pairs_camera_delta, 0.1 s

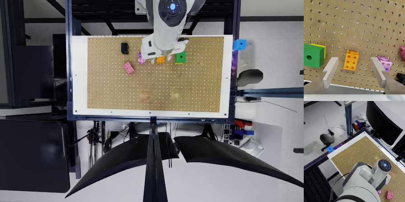R 50 -238 575, 0 -5 100, -98 19 1, 79. Camera 694, -1 6 -100

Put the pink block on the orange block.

position x=-92 y=+7 z=-1 rotation rx=+0.4 ry=+1.1 rz=-10.9 grip=+1
